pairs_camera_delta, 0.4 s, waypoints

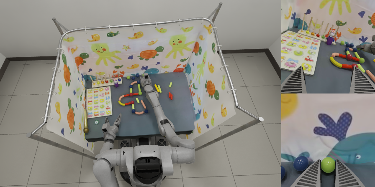R 35 -184 1548, -11 -52 85, 99 -12 6, 33. L -225 191 1265, 0 -63 77, 93 -28 -23, 119. Camera 1296, -1 -48 -88

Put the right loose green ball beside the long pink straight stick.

R: position x=+0 y=-2 z=-12 rotation rx=+0.1 ry=+0.0 rz=+0.0 grip=-13
